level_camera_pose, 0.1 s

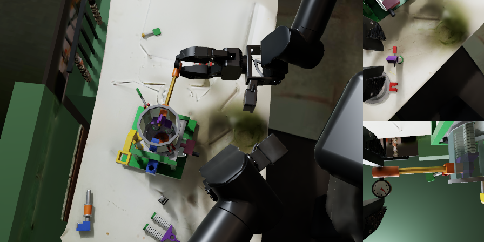R -7 918 440, -100 2 2, -2 -100 6, 52. L 119 942 131, 11 99 10, 61 1 -80, 26. Camera 1105, 0 96 30, 100 0 0
R498729360400502502498400506052 L530736283511599510561501420026

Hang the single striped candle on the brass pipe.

R498729360400502502498400506038 L530741283512599510560501420026
